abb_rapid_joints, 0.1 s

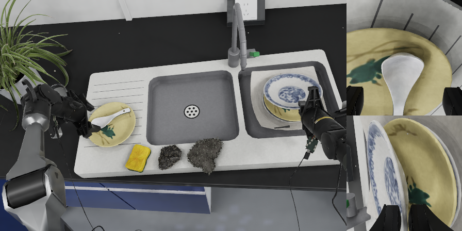R joints 8 99 -54 -1 0 92, 450 -231 109, 77 11 -63, -62 -10 -78, 5. L joints 21 114 -95 -17 67 -91, 425 400 111, 25 -20 -95, 87 48 13, 63. Camera 19 -8 855, 48 17 -86, 7 -98 -16
T_ROB_R: MoveAbsJ [8.3,99.1,-54.2,-0.7,0.3,92.2], vmax, fine, tool0;
T_ROB_R: g_MoveTo 5.2;
T_ROB_L: MoveAbsJ [21.4,114.5,-94.7,-17.1,67.3,-91.4], vmax, fine, tool0;
T_ROB_L: g_MoveTo 62.9;

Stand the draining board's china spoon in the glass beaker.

T_ROB_R: MoveAbsJ [8.2,100.2,-52.7,-0.3,-1.0,91.6], vmax, fine, tool0;
T_ROB_R: g_MoveTo 0.0;
T_ROB_L: MoveAbsJ [21.7,119.3,-97.3,-17.5,68.9,-89.3], vmax, fine, tool0;
T_ROB_L: g_MoveTo 62.6;
